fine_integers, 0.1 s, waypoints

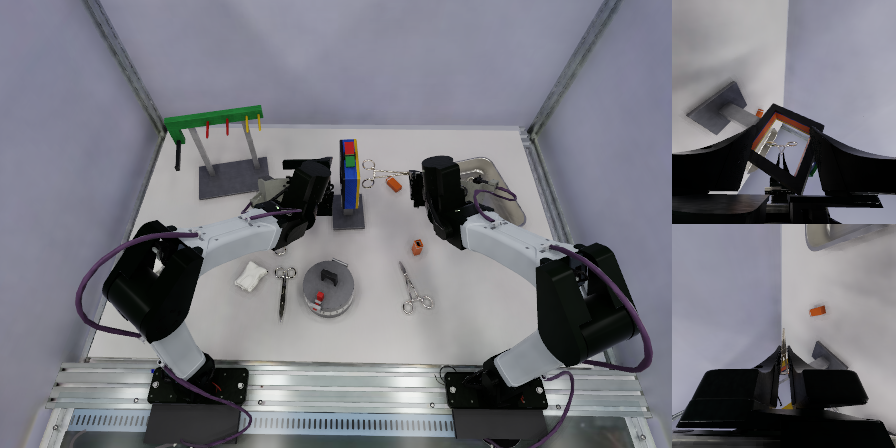R 447 -160 162, 87 -8 -48, -49 -4 -87, 9. L 435 49 165, 88 -4 -47, 47 3 88, 83. Camera -110 12 854, 52 2 -85, 2 -100 -1
44673,-16021,16242,-15842,16055,-10217,881,43533,4909,16549,15425,15495,8901,8349

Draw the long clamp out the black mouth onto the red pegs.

44563,-16059,16544,-15912,16093,-10228,0,43930,5125,16456,15362,15785,9184,8367
